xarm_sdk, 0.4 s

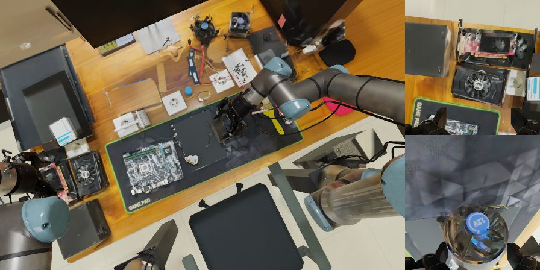R 390 -85 71, -21 70 -68, -96 -3 26, 81. L 436 459 237, 0 0 -100, 99 12 0, 88. Camera 269 46 895, 15 -7 -99, -42 -91 0
right.set_servo_cartesian([389.8, -85.4, 70.8, 158.9, 43.1, -102.8])
right.set_gripper_position(786)
left.set_servo_cartesian([436.3, 458.7, 236.7, -179.8, 0.1, 96.9])
left.set_gripper_position(850)

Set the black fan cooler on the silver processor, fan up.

right.set_servo_cartesian([390.8, -84.8, 78.0, 158.9, 43.1, -102.7])
right.set_gripper_position(394)
left.set_servo_cartesian([436.3, 458.8, 236.8, -179.8, 0.1, 96.9])
